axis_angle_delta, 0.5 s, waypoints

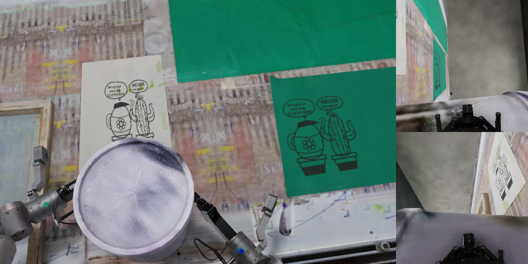R 358 25 166, 83 56 2, 2 0 -100, 0. L 459 232 174, 40 -91 3, -1 3 100, 0. Camera 114 52 1071, 42 -6 -90, -13 -99 0

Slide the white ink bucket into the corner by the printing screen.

right position: -1.0 2.6 0.2; rotation: 0.18 -0.04 0.98 4.3
left position: -0.2 1.3 -0.1; rotation: 0.46 -0.06 0.89 1.0
